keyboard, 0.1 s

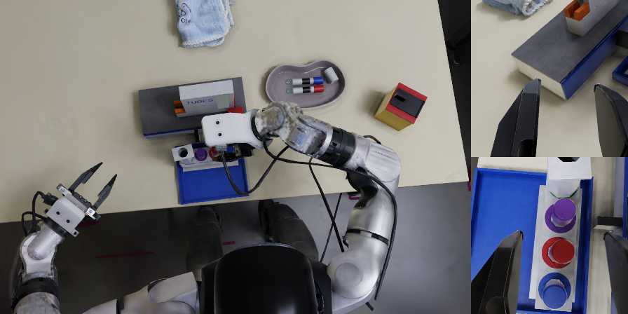R -37 791 141, -70 70 -14, -19 1 98, 43. L -243 775 87, 55 27 79, 72 32 -61, 30. Camera 921, 0 99 15, 100 0 0

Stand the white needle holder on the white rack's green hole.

R> d10 r3 s4 e1 j1
